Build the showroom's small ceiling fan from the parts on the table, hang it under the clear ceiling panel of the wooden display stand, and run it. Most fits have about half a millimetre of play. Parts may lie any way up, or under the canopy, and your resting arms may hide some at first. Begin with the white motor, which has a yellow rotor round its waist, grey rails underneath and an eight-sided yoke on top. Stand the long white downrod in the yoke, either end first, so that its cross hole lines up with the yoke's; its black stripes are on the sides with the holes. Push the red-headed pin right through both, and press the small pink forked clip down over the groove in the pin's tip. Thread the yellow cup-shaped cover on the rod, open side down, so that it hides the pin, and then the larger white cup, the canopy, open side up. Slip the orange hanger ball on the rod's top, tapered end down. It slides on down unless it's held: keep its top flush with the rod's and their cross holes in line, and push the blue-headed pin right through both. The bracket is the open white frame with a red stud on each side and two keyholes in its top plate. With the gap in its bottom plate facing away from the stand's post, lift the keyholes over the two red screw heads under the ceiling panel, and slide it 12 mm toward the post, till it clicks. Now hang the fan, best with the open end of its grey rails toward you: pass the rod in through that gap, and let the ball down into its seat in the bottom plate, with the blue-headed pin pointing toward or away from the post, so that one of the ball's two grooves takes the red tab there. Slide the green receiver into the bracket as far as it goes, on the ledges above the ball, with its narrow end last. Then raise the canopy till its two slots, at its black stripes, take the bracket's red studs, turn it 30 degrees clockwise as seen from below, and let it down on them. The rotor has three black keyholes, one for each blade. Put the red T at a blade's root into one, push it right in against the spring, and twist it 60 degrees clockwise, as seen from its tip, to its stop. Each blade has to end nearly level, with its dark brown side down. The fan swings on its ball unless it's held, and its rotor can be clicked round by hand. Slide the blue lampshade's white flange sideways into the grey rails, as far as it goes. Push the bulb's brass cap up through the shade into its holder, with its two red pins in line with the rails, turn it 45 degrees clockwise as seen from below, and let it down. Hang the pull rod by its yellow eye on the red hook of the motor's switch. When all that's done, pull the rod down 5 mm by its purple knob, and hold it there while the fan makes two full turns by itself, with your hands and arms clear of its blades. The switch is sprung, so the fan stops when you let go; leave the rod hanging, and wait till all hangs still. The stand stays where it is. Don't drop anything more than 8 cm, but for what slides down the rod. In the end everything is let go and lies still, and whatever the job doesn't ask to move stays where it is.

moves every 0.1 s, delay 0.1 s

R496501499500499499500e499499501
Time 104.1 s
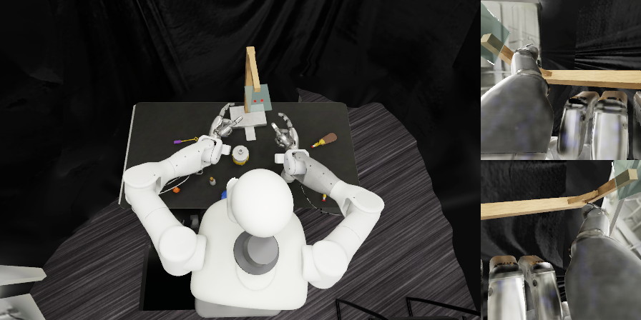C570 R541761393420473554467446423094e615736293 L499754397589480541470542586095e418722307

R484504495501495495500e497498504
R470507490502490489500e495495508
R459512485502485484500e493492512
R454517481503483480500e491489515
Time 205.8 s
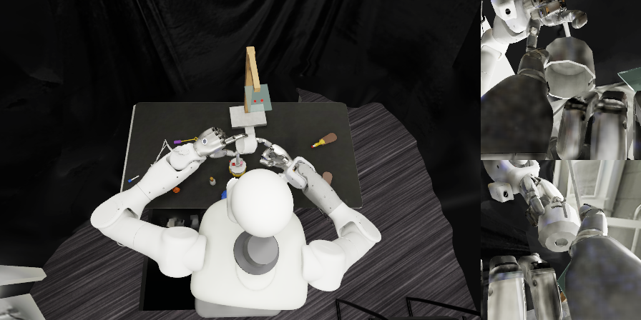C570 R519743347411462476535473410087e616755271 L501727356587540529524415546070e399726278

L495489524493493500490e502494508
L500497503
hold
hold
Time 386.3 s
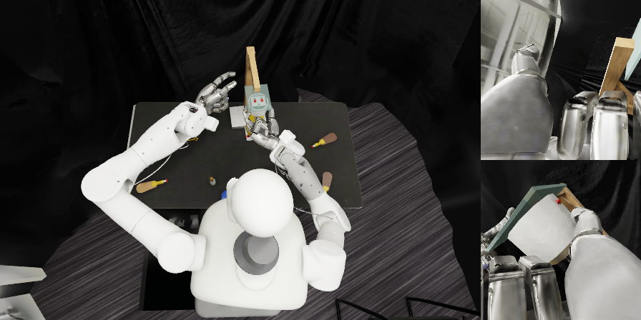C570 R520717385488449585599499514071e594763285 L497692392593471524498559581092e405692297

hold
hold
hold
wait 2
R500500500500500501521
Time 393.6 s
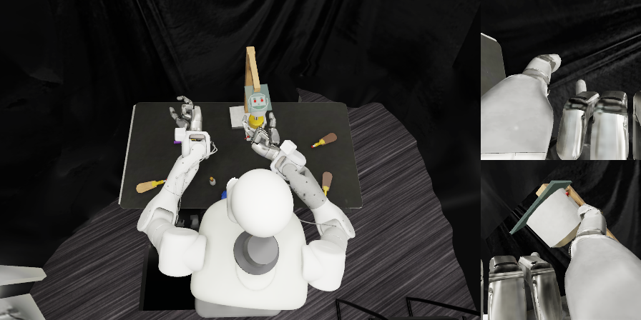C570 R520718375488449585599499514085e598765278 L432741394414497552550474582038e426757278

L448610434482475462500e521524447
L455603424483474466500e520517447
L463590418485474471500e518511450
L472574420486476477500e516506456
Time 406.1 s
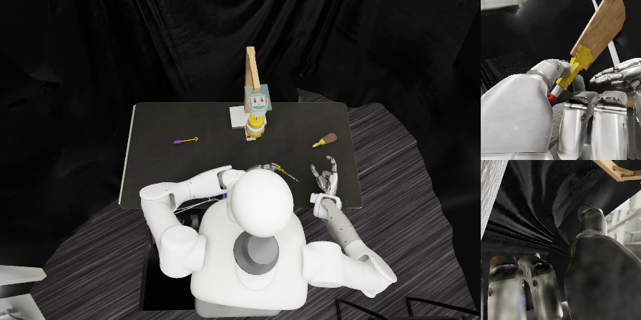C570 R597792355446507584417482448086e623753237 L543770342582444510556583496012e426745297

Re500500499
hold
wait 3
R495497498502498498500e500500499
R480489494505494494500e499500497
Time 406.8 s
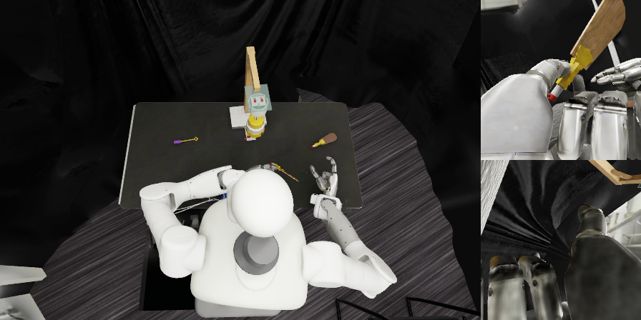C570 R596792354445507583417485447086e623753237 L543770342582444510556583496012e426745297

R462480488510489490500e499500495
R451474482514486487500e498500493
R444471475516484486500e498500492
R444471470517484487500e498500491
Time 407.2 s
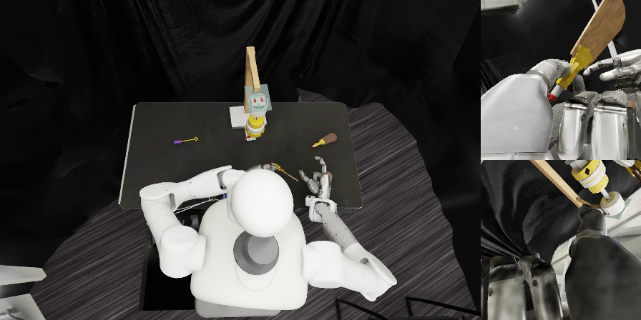C570 R578782347431503573428509431086e622753235 L543770342582444510556583496012e426745297

R450474470516486488500e498500492
R461480474513489491500e498500494
R478488484508493495500e499500496
R493496494503498498500e500500498
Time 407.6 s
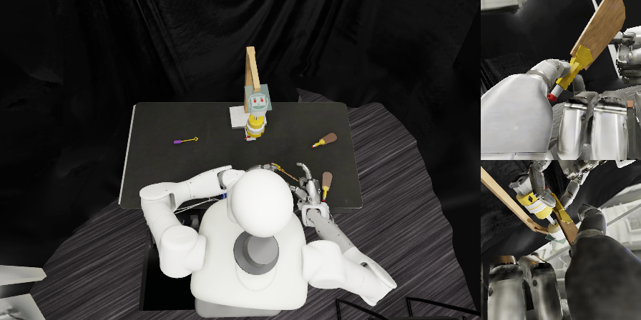C570 R560772336419500558445535424086e621753232 L543770342582444510556583496012e426745297

R499499499
hold
hold
hold
R496498502500500500460
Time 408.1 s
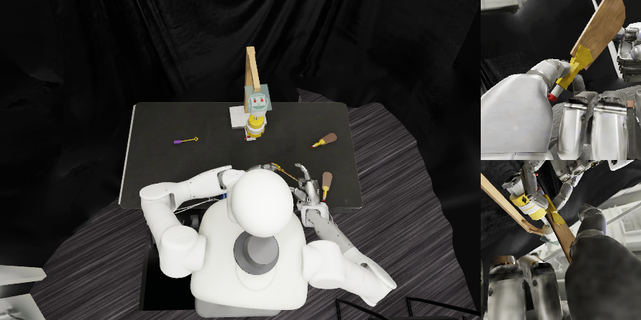C570 R558771335418500557447537424086e621753231 L543770342582444510556583496012e426745297

R493496504500500500460
R495497503500500500465
R495497502500500499481e488510491
R494497503500500499495e485513490
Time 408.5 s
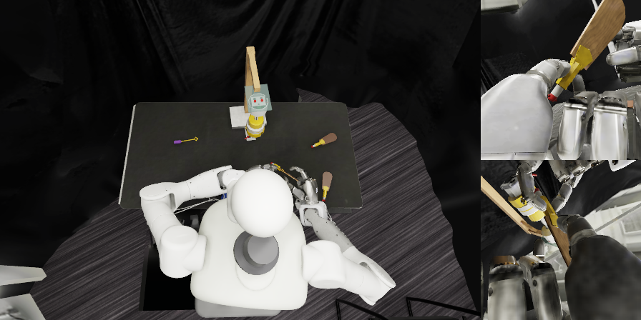C570 R556770336418500557447537424029e621754232 L543770342582444510556583496012e426745297

R495498502
R497498501
R497498502
R496498503e491508497
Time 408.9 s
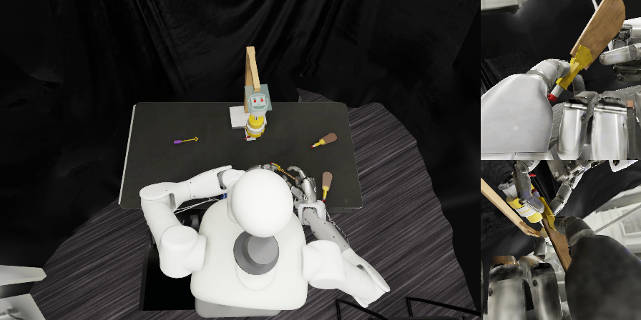C570 R554769337418501557447537424025e617757229 L543770342582444510556583496012e426745297

R496498502e490508495
R496499501
R497499502
R497498502
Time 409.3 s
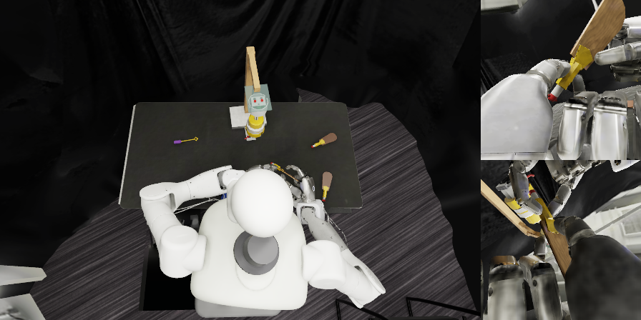C570 R553769337418501557447537424025e615759228 L543770342582444510556583496012e426745297

R496498501
R496498501
R497498502e493505498
R497498502e492506498
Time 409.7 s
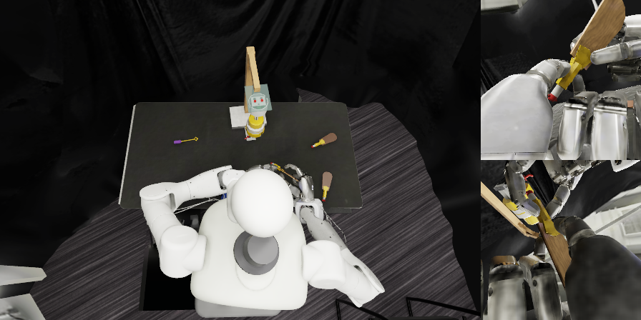C570 R551768338418501557447537424025e614760229 L543770342582444510556583496012e426745297

R497499501
R497499501500500500494
R497499502500500500494
R498499501
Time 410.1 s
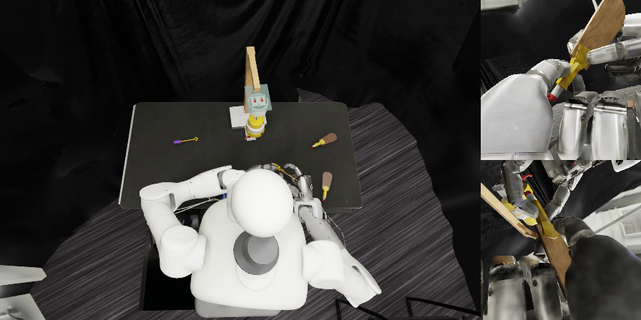C570 R550767339418501557447537424022e612761228 L543770342582444510556583496012e426745297

R499499501500500500491
R498499501500500500491
R499500500500500500487
R499500500500499500490
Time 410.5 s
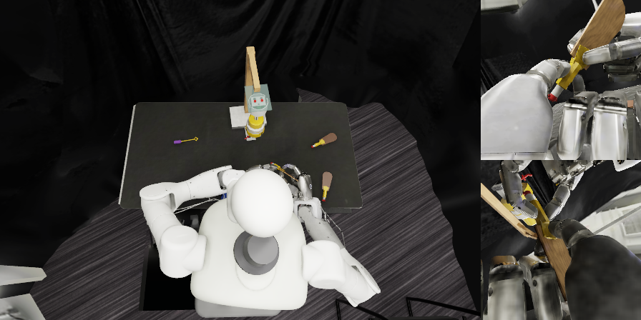C570 R549767339418501557447537424009e612762229 L543770342582444510556583496012e426745297

hold
hold
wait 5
L500500499500500500525
L500500499500500500525
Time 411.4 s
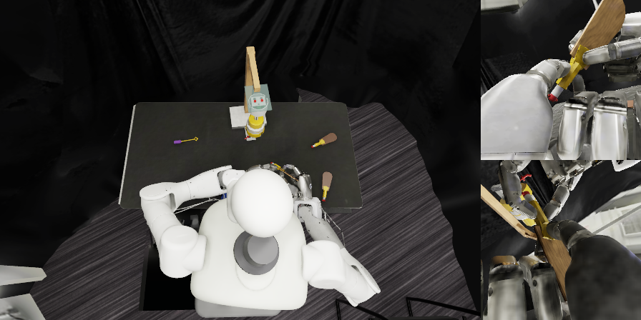C570 R549767339418501557447537423006e612762229 L543770342582444510556583496014e426745297

L500500500500500500515
hold
hold
hold
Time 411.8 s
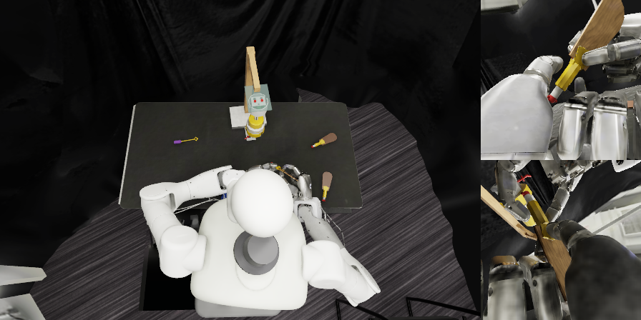C570 R549767339418501557448537423006e612762229 L543770342582444510556583496031e425745297

hold
L495502500
L492504500
L492504500
L493504500
L493504500
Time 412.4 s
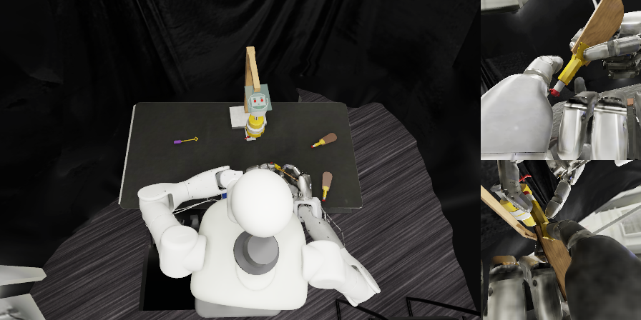C570 R549767339418501557448537423006e612762229 L540771342582444510556582496031e424745296

L494503500
L495503500
L495503500
L496502499
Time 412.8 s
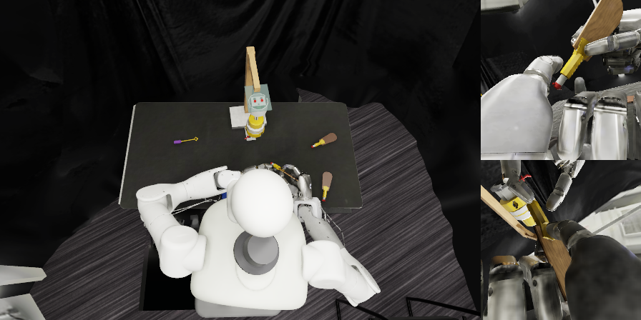C570 R549767339418501557448537423006e612762229 L538773342582444510556582496031e423745295

L496502499
L496502500
L496502500
L496502500
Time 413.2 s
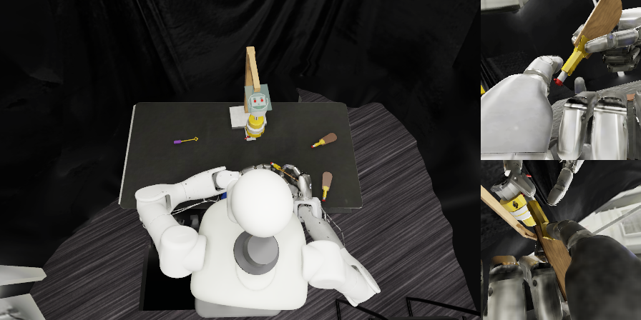C570 R549767339418501557448537423006e612762229 L536773341582444510556582496031e422744295

L496502500
L496502500
L496503500
L497502499
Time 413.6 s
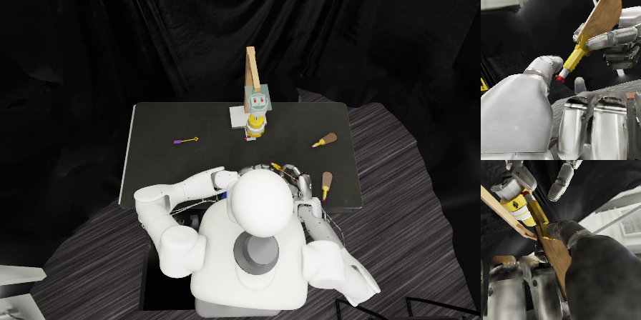C570 R549767339418501557448537423006e612762229 L535774342582444510556582496031e421744294

L497502499
L496502500
L496502500
hold
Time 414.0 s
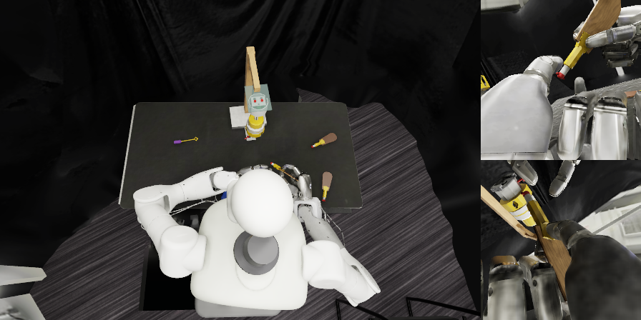C570 R549767339418501557448537423006e612762229 L533775341582444510556582496031e421744294

hold
hold
hold
L500500500500500500540
L500499501500500500540
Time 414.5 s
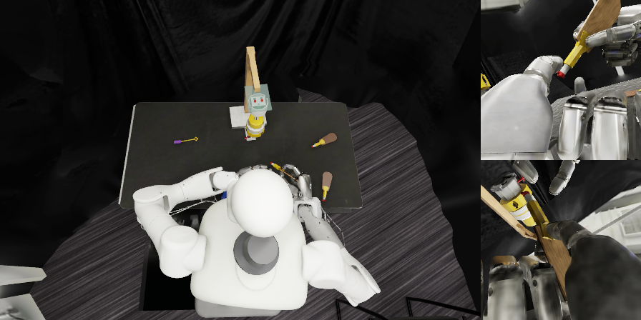C570 R549767339418501557448537423006e612762229 L533775341582444510556582496042e420744294

L500499501500500500540
L500500500499500500525
L500500500499500500510
hold
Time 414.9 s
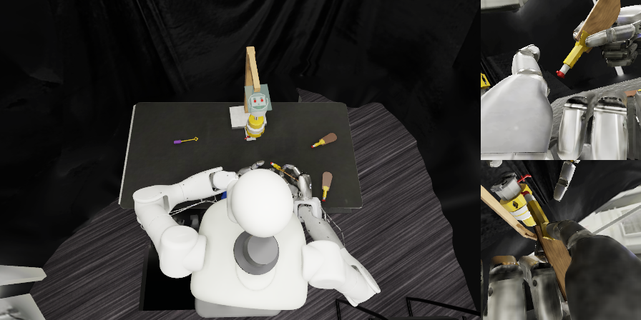C570 R549767339418501557448537423006e612762229 L533775341582444510556582495091e420744294

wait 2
L498498503e499499500
L494494508496497499500e495497498
L489489515492494499500e491495496
L484484520489492499500e487492495
